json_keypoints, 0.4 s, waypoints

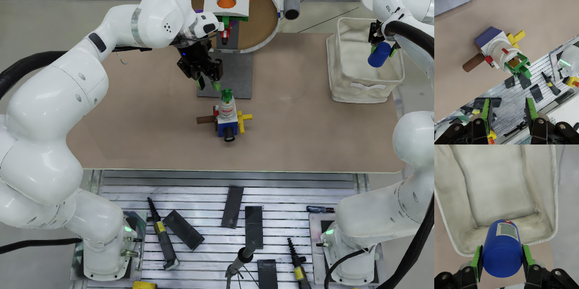R 527 -483 224, 0 0 -100, -23 -97 0, 51. L 359 62 266, -24 -31 -92, -35 -85 39, 47. Camera -245 18 1165, 42 2 -91, 2 -100 -1
{"right": {"points": [527.2, -483.1, 343.9, 535.5, -448.3, 223.9, 519.1, -517.9, 223.9]}, "left": {"points": [388.6, 100.2, 376.4, 347.5, 34.0, 279.2, 370.9, 90.9, 253.5]}}

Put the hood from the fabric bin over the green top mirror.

{"right": {"points": [482.2, -346.2, 381.1, 482.7, -330.3, 261.1, 481.7, -362.1, 261.1]}, "left": {"points": [382.6, 160.5, 350.8, 333.6, 74.7, 275.0, 374.1, 111.2, 236.7]}}
